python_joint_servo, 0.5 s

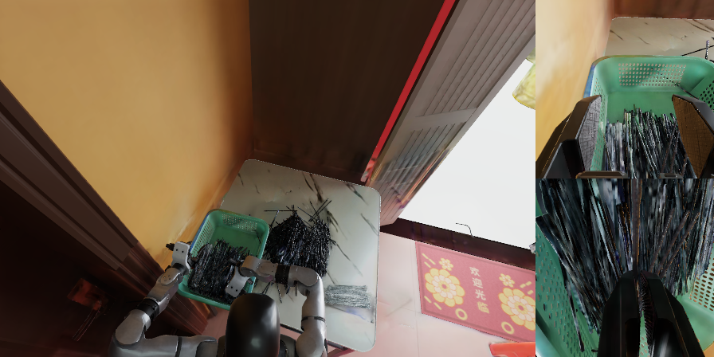R joints -88 -21 78 7 -6 10 53, 272 104 124, 14 45 -88, 33 82 47, 3. L joints -21 118 -40 -24 -106 -15 -3, 331 234 248, 90 -25 -35, -26 -96 1, 49. Camera -56 -18 1102, 64 0 -77, 2 -100 1
right.servo_j([-1.541, -0.369, 1.368, 0.114, -0.107, 0.176, 0.923])
right.gripper.move(0.003)
left.servo_j([-0.359, 2.065, -0.693, -0.427, -1.847, -0.261, -0.044])
left.gripper.move(0.049)

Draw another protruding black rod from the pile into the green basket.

right.servo_j([-1.498, -0.104, 1.330, 0.374, -0.109, 0.424, 0.782])
right.gripper.move(0.000)
left.gripper.move(0.050)
